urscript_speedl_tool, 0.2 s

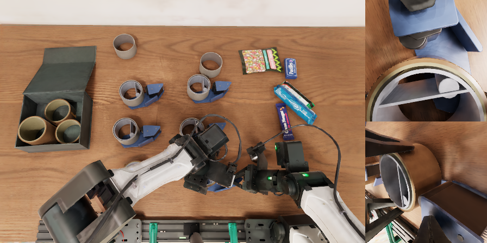R 154 713 69, -73 68 9, 67 73 -13, 0. L 82 736 90, 33 94 -11, -34 1 -94, 87. Camera 777, 1 94 33, 100 -1 0

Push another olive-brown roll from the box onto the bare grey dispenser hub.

speedl(in_tool([0.034, -0.057, -0.019, 0.20, 0.07, -0.19]), a=5) # right
rq_move(255) # right
speedl(in_tool([0.029, -0.023, -0.034, 0.10, 0.05, 0.04]), a=5) # left
rq_move(0) # left
